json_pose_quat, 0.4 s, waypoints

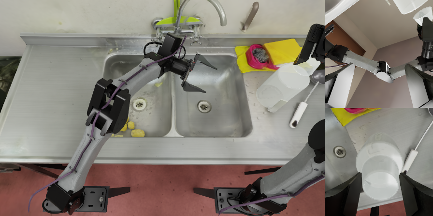R 413 -468 388, 44 -15 -89, -32 -95 0, 63. L 406 -167 294, -30 -93 -21, 69 -37 63, 86. Camera 51 -2 864, 39 0 -92, 1 -100 0
{"right": {"position": [0.413, -0.468, 0.388], "rotation": [0.039, 0.958, -0.160, 0.234], "gripper": 0.063}, "left": {"position": [0.406, -0.167, 0.294], "rotation": [0.520, 0.747, 0.216, -0.352], "gripper": 0.086}}

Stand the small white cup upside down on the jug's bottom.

{"right": {"position": [0.411, -0.468, 0.362], "rotation": [0.035, 0.966, -0.145, 0.212], "gripper": 0.061}, "left": {"position": [0.408, -0.156, 0.310], "rotation": [0.531, 0.744, 0.204, -0.351], "gripper": 0.087}}
